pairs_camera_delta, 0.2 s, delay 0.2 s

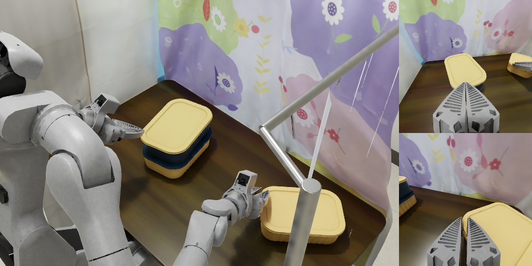R 190 179 1500, 47 -8 88, 85 30 -43, 15. L -185 -2 1541, 63 12 77, 60 55 -58, 0. Camera 1255, 0 -72 -69

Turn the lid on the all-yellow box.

R: position x=-7 y=+17 z=-16 rotation rx=-0.1 ry=-7.2 rz=-6.8 grip=-15 | L: position x=+0 y=+0 z=+0
